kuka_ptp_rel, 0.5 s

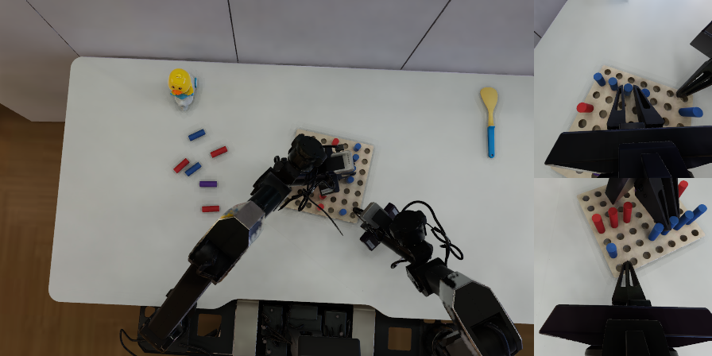R joints 30 105 -28 -36 19 -16, 294 -99 27, 47 63 -62, 81 -59 2, 0. L joints -37 134 -87 -8 -33 24, 392 -73 42, 20 -82 -54, -97 -23 0, 19. Camera 177 103 1302, 14 1 -99, 7 -100 0

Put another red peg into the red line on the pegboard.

R: PTP_REL {A1 0.06, A2 -0.48, A3 -1.23, A4 1.71, A5 -0.04, A6 0.05}
L: PTP_REL {A1 0.36, A2 -2.73, A3 0.15, A4 1.12, A5 0.11, A6 -1.48}
L: GRIP(17.0)
